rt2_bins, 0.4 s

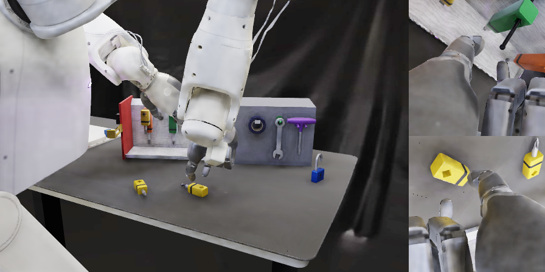R 302 -283 48, -4 27 -96, -98 17 9, 36, tips -45 -77 198, -42 -119 196, -23 -77 97, -3 -80 91, 15 -86 82. L 454 -98 128, 69 39 -61, 37 -91 -17, 32, tips -44 79 198, -42 117 197, -20 77 100, 0 78 93, 19 82 85. Camera -416 -695 397, 84 46 -29, 48 -87 0

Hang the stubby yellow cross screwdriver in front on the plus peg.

0 128 128 128 128 128 128 152 128 128 128 128 128 128 128 128 128 128 128 128 128 128 128 112 127 137 128 128 128 154 127 127 128 127 130 129 128 128 128 128 128 128 128 128 128
